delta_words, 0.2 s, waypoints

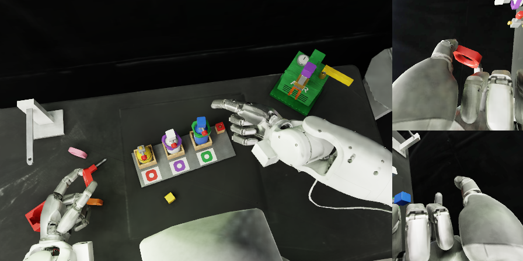R 46 760 324, -98 -5 17, -1 -95 -30, 38, tips -54 -71 200, -51 -117 200, -27 -76 100, -7 -79 93, 14 -82 84. L -245 822 161, 72 -5 70, -50 66 56, 51, tips -51 66 198, -50 128 198, -26 77 98, -6 78 94, 16 80 88. Camera 1028, 0 94 33, 100 0 0

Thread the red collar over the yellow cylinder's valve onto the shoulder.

R right 0 tipaway 0 open 3t500500500i500500500l500500500 L right 5 near 2 tipaway 1 cw 1 tipleft 1 close 46m500500500l500500500
